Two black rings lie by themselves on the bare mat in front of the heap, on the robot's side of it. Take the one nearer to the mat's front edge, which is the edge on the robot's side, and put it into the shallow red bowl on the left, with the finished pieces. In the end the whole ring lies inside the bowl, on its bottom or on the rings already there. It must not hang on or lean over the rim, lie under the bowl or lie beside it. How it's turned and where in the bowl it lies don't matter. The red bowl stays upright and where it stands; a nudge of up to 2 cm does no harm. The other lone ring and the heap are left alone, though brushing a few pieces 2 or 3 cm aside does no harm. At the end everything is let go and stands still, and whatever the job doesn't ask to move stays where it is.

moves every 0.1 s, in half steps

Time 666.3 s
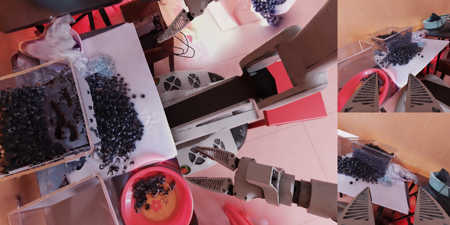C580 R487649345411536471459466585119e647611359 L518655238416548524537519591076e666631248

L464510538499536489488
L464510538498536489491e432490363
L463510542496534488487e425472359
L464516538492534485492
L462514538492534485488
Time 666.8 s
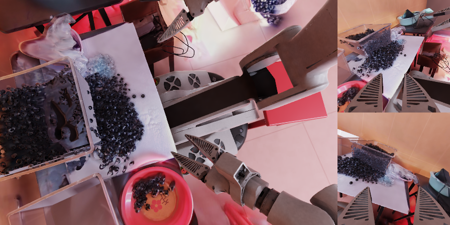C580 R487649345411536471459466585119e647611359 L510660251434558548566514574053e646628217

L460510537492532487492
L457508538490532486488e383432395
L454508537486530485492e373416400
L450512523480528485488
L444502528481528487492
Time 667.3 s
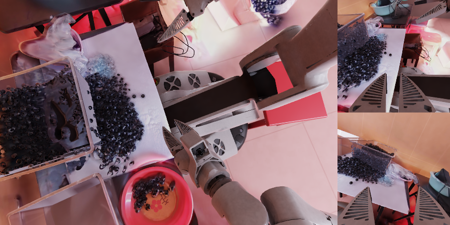C580 R487649345411536471459466585119e647611359 L503666266462571559587505549031e615615197

L439496530480524491492
L433494530477522492500e350426483
L449486519486514497500e399434487
L444480511484510499500
L452506535480516491500
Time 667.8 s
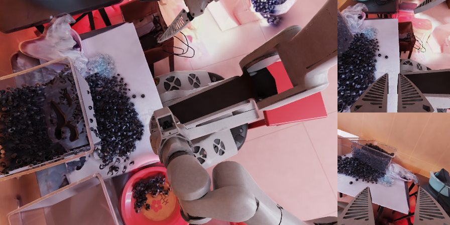C580 R487649345411536471459466585119e647611359 L494670275481583552595502532025e584602195

L454492531485512495500
L451490532484510499500e406440527
L460508537480510495500e401434538
L451494532482510498500
L465488518490504499500
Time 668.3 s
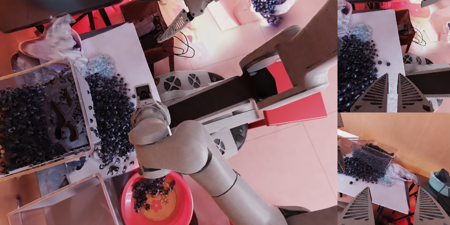C580 R487649345411536471459466585119e647611359 L485672284490591541598500522025e560591204

L475494517492504499500
L482506517488504498500e456454531
L481504519490504499500e456448531
L472492509491502501500
L480496510492502499500
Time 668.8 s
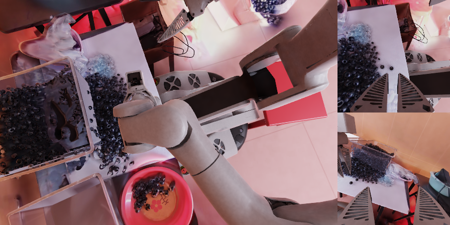C580 R487649345411536471459466585119e647611359 L481674288494594534598500519025e551583211

L490498509
L490498505e485466512
L492502504496500501500e485462514
L480494502493502502500
L487496508
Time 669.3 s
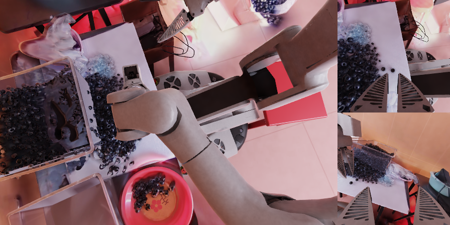C580 R487649345411536471459466585119e647611359 L480674289495595530598500518025e547577215

L490500509496502501500
L496500505e490474511
Le494476504
L488492498
L494496500
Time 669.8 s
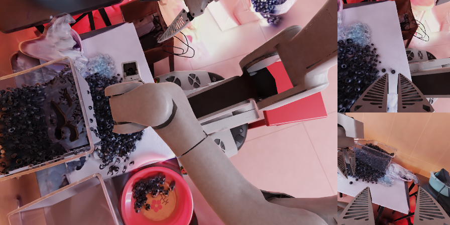C580 R487649345411536471459466585119e647611359 L479675290495596529599500517025e545574218

hold
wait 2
L497506508
L497516516
L501524517
L503524516
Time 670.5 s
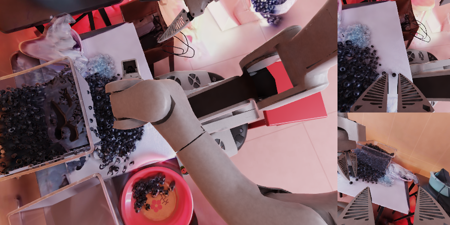C580 R487649345411536471459466585119e647611359 L478677293495596529599500517025e544575219

L501520509
L501518504
L499516502e497494503
L499514502e497492503
L495506503
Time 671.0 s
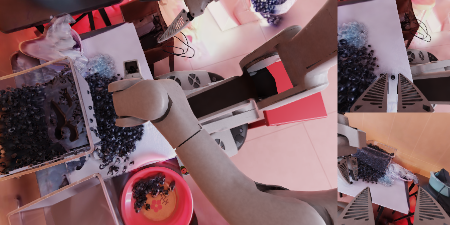C580 R487649345411536471459466585119e647611359 L479681294495596529599500517025e543575221

L497508503
L501508503
L502510501
L502508501
L502506501
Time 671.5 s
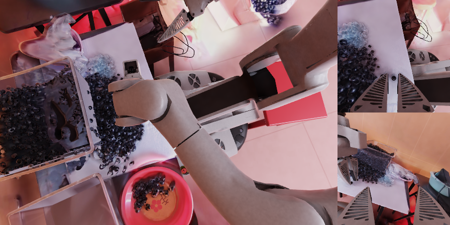C580 R487649345411536471459466585119e647611359 L478682294495596529599500517025e543576221

L502506501503500499495
L502506501501498498495
L503502499500498500492
L503500499500500500492
L503502499501500498493
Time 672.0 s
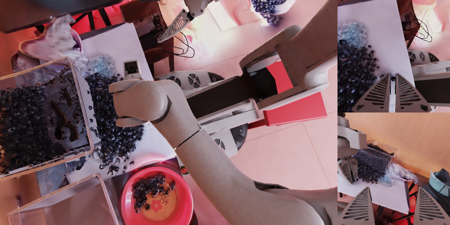C580 R487649345411536471459466585119e647611359 L478682294495595529598500517012e543576221

L503502499501500498495
L502500501500500500495
L502500501500500500495
L503502499500500500495
L503502499500500500506
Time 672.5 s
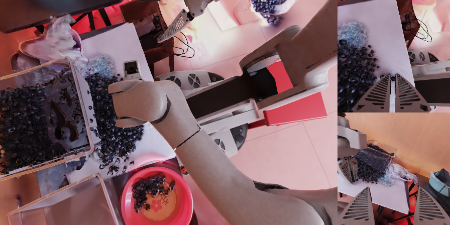C580 R487649345411536471459466585119e647611359 L478682294495595529599500517011e543576221

hold
hold
hold
L501478490
L503456480500498500500
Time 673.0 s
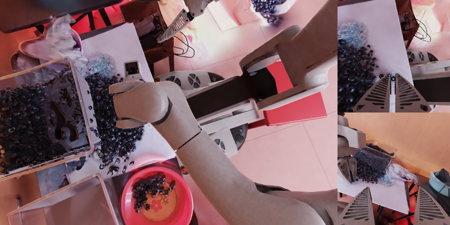C580 R487649345411536471459466585119e647611359 L479680293495595530599500517011e544575219

L504450457500496500500
L508456439500494500500
L508460433500494500500
L507468430500494500500
L508474427500494500500
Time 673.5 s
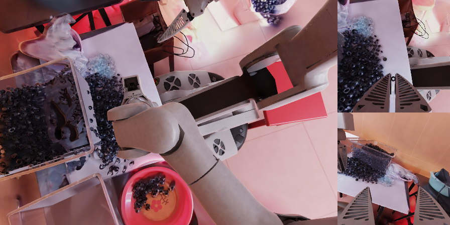C580 R487649345411536471459466585119e647611359 L482671279494595529598499521011e551570209

L509478429499494502500
L509482429
L512484428500496500500e539472465
L510486425500494500500e539472467
L504484425499494502500
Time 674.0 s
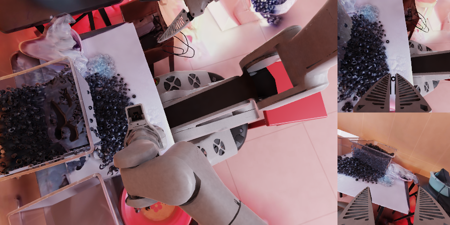C580 R487649345411536471459466585119e647611359 L485668261493595529597499526011e561565200

L508490427499494502500
L510492427
L510496425500496500500
L509498423500494500500
L507500422499494502500
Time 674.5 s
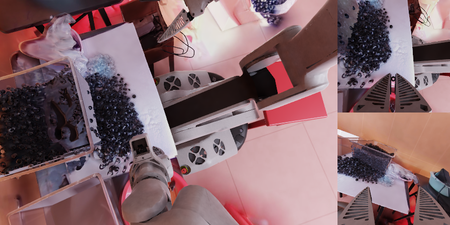C580 R487649345411536471459466585119e647611359 L488668244492595529596499530011e571563193

L509502423
L512504422500494500500e532484486
L509506423500494500500e530484487
L500498424499494504500
L506506426
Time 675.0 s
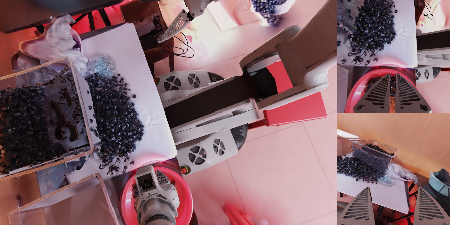C580 R487649345411536471459466585119e647611359 L491670225490595529594499533011e579562190

L510512425500496500500
L512520428500494500500
L514526433
L512522447
L510520457500498500500
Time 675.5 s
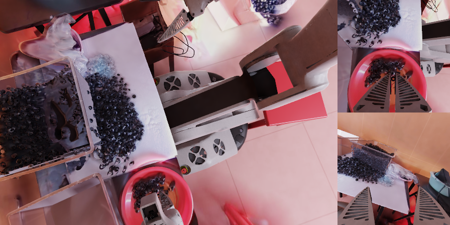C580 R487649345411536471459466585119e647611359 L494675210489595528593500536011e583563188

L508520465e500494500
L506520468e495492503
L491498478
L492500487
L498508489500498500500
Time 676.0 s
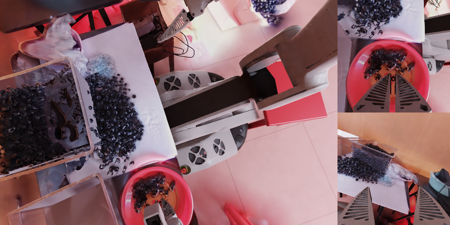C580 R487649345411536471459466585119e647611359 L495679204489595528593500537011e583563188

L501510490
L502510494
L501508496
L499508496
L500508494e491488503
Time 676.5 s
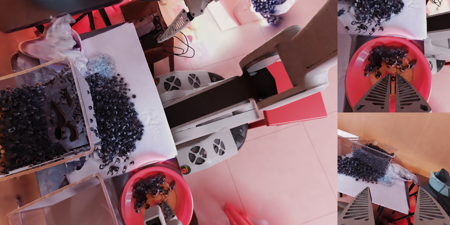C580 R487649345411536471459466585119e647611359 L496682203490595528593499538011e583564188

L501508496e491486503
L487492494
L491494497
L496496499
L496498499
L496496499
L496496499
L497498501
L497498501
L496496499
L498496499
L497496501
L497498501
hold
L498496499
L497496501
L497496501
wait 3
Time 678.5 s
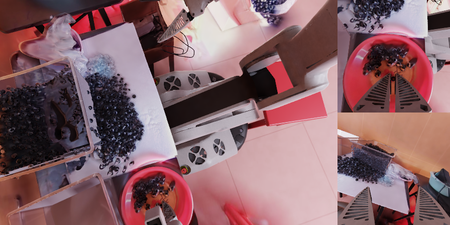C580 R487649345411536471459466585119e647611359 L496682202489595528593499538010e581562188

hold
hold
L500500500500500500515
L502502501500500500515
L502490501500500500511
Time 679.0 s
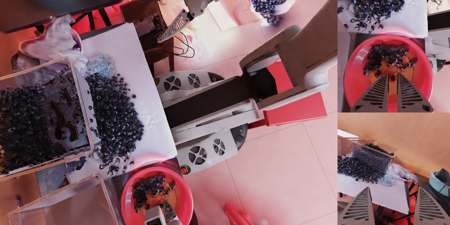C580 R487649345411536471459466585119e647611359 L496682202489595528593499538024e582562188

L500476500
L501452498500500500511
L499432496500498500510
L496428494497498501518
L496434494497498501514
